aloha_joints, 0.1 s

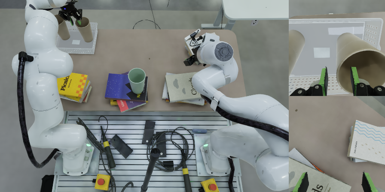R joints 16 -41 9 -156 -2 146 -9, 420 -241 232, 54 11 -84, 51 -83 22, 87. L joints 0 30 5 -74 -8 104 7, 710 435 157, 0 -8 -100, 0 -100 8, 40. Camera -215 16 1171, 40 0 -92, 0 -100 0
[-0.001, 0.531, 0.096, -1.294, -0.138, 1.811, 0.121, 0.45, 0.278, -0.721, 0.155, -2.722, -0.043, 2.554, -0.154, 1.00]

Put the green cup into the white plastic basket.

[-0.007, 0.498, 0.096, -1.253, -0.132, 1.734, 0.105, 0.46, 0.278, -0.721, 0.155, -2.722, -0.043, 2.554, -0.154, 1.00]
